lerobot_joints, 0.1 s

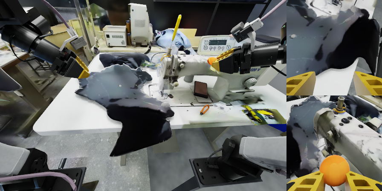R joints -33 64 64 -66 -60 -71, 259 -285 271, 64 62 -46, 74 -66 13, 20. L joints 2 84 80 -75 43 62, 284 186 230, 17 -68 -72, -91 -39 15, 45. Camera -74 2 428, 74 -7 -67, -7 -100 2
{"right_j1.pos": -33.0, "right_j2.pos": 64.5, "right_j3.pos": 64.1, "right_j4.pos": -66.3, "right_j5.pos": -59.9, "right_j6.pos": -71.4, "right_grip.pos": 21, "left_j1.pos": 2.0, "left_j2.pos": 84.4, "left_j3.pos": 80.2, "left_j4.pos": -75.1, "left_j5.pos": 43.5, "left_j6.pos": 61.5, "left_grip.pos": 48}

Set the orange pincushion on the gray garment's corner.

{"right_j1.pos": -13.9, "right_j2.pos": 50.5, "right_j3.pos": 47.7, "right_j4.pos": -44.7, "right_j5.pos": -52.4, "right_j6.pos": -43.1, "right_grip.pos": 17, "left_j1.pos": -3.3, "left_j2.pos": 92.9, "left_j3.pos": 83.5, "left_j4.pos": -78.3, "left_j5.pos": 52.0, "left_j6.pos": 79.8, "left_grip.pos": 47}
